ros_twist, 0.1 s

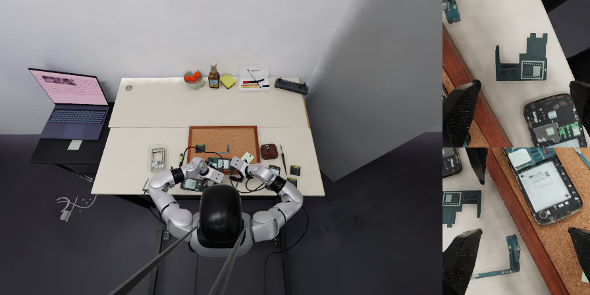R 279 -53 65, 27 60 -76, 90 -43 -2, 77. L 229 50 45, -18 -33 -93, -90 43 2, 78. Camera -46 -2 1002, 44 1 -90, 1 -100 -1

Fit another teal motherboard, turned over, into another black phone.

right_twist: {linear: {x: 0.000, y: 0.000, z: 0.000}, angular: {x: 0.00, y: 0.00, z: 0.00}}
right_gripper: {position: 0.079}
left_twist: {linear: {x: -0.003, y: -0.025, z: -0.083}, angular: {x: 0.01, y: -0.01, z: 0.03}}
left_gripper: {position: 0.079}
